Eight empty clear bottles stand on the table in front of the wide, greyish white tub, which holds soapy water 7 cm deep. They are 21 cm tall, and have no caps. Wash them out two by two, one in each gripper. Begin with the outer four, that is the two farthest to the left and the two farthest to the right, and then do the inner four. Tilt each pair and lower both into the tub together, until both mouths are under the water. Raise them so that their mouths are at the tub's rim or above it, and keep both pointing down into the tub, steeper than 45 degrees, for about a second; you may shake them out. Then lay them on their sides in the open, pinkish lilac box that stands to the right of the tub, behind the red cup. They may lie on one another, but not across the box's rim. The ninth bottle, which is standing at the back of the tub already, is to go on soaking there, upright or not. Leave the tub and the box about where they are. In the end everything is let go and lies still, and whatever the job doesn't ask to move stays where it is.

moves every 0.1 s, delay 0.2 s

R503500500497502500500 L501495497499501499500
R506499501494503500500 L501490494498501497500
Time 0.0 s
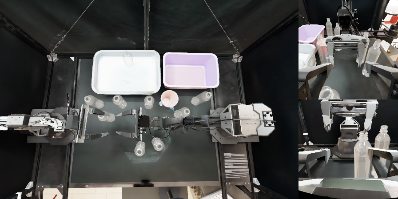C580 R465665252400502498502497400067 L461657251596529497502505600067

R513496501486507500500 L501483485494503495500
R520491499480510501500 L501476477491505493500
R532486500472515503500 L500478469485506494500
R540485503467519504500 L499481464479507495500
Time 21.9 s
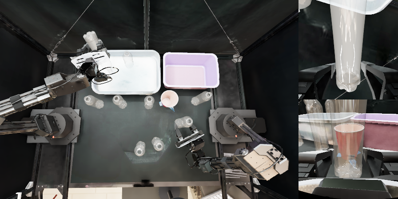C580 R543686258454509588411498454050 L442644341496546589596477516050

R461461534502470494490
R464468536506471490490
R470478538510475485490
R475485538513477482490
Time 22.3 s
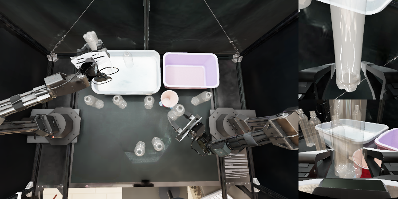C580 R529670268427514567432499426050 L442644341496546589596477516050

R479491540517479478490
R481493541519479475490
R480492545522480472490
R481493549524480468490
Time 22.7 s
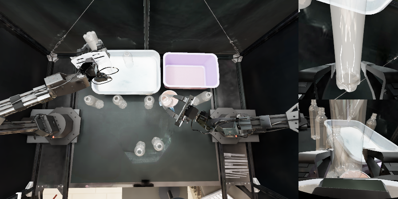C580 R521664281415523548458524413050 L442644341496546589596477516050

R483493552526481464490
R486495554528482461490
R487496554528485459490
R489495555529488458490
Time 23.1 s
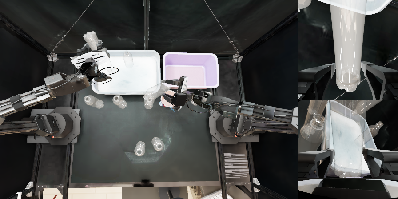C580 R516662295416540537490555417050 L442644341496546589596477516050

R491494557530491455490 L500503500
R492491559530493455490 L499507501499500499490
R493490556528496455490 L498516503497500498490
R492488550527497455490 L496525504496499498490
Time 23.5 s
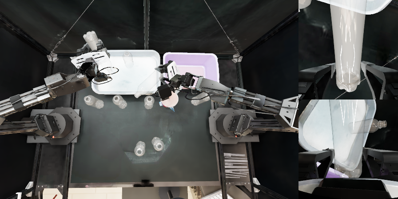C580 R512661314440567544542573446050 L442644341496546589596477516050

R492488546525500455490 L494537506494499497490
R492489544524503455490 L493544507493499497490
R494492539522506458490 L493547507492499497490
R495496534520507461490 L492548507492499497490
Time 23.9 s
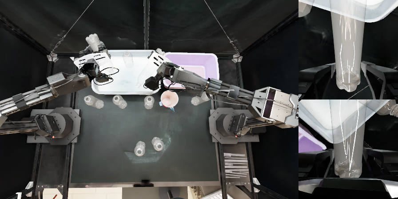C580 R510659331479573565580551469050 L443651342499550587595474516050

R496509524516507472490 L492544507493499497490
R498520517512506481490 L493541506493499498490
R498527509506503491490 L493534505494499499490
R498530504503501497490 L494529503495499498490
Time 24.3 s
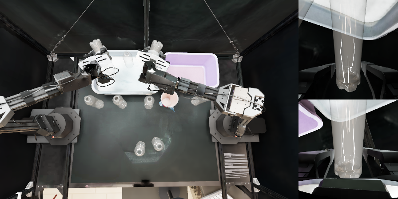C580 R509660341511561579593522471050 L441664345501556583594471518050

R499523502 L494522501496499499490
R499518502 L494516501497499499490
R500503502 L495505499499499501490
R500492501 L496496498
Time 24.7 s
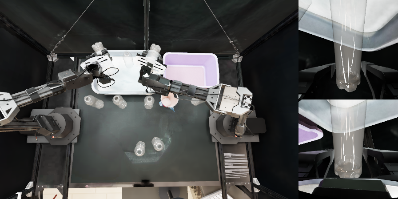C580 R509671343516556581594517470050 L441672346502560580593470519050

R500475500503500498490 L498477494503499503490
R499460499504500498490 L501459492507499503490
R496444498505500500490 L506443490510499503490
R496436497505500501490 L508437489510499503490
